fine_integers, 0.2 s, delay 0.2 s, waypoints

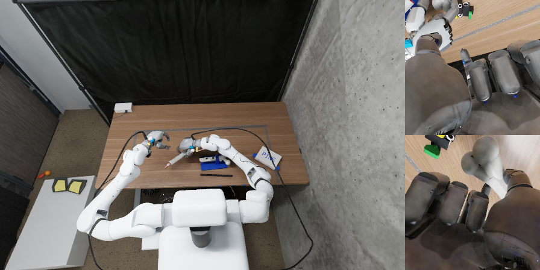R 487 116 108, -4 16 -99, -72 -69 -8, 25, tips -61 -146 231, -59 -182 233, -30 -144 134, -9 -147 131, 10 -154 122. L 466 187 295, 5 -33 -94, 99 16 -1, 36, tips -62 146 224, -63 194 226, -30 153 127, -9 155 123, 10 161 115. Camera -190 -2 1392, 54 -2 -84, -5 -100 -1
48685,11611,10796,-27685,11797,1504,2548,-6073,-14621,23138,-5903,-18161,23279,-2980,-14419,13402,-924,-14707,13068,986,-15358,12250,46599,18732,29495,18566,21840,-3279,3593,-6201,14562,22425,-6264,19351,22597,-2995,15325,12726,-899,15459,12338,1028,16061,11518

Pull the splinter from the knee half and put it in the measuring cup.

48514,9629,13416,-24931,14565,3604,0,-6081,-14591,23146,-5886,-18123,23271,-2980,-14419,13402,-924,-14707,13068,986,-15358,12250,46634,18656,29515,18595,21802,-3270,3560,-6201,14562,22425,-6266,19358,22598,-2995,15325,12726,-899,15459,12338,1028,16061,11518
